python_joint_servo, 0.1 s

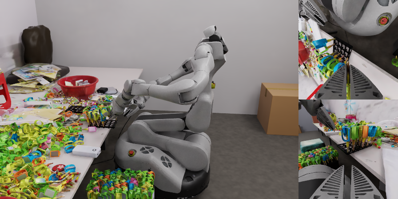R joints -56 -52 -63 -89 42 4 28, 261 22 17, 35 85 -40, 93 -38 0, 18. L joints 102 74 -8 -115 39 -26 -39, 269 275 105, 58 -34 -74, -36 71 -60, 6. Base. Camera -433 1803 829, 27 -90 -34, -96 -28 0
right.servo_j([-0.974, -0.906, -1.105, -1.559, 0.736, 0.068, 0.497])
right.gripper.move(0.018)
left.servo_j([1.776, 1.290, -0.143, -2.002, 0.675, -0.460, -0.685])
left.gripper.move(0.006)
base.move(0.000, 0.000, 0.000)

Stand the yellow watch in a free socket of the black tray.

right.gripper.move(0.020)
left.servo_j([1.820, 1.250, -0.198, -2.088, 0.950, -0.602, -0.620])
left.gripper.move(0.000)
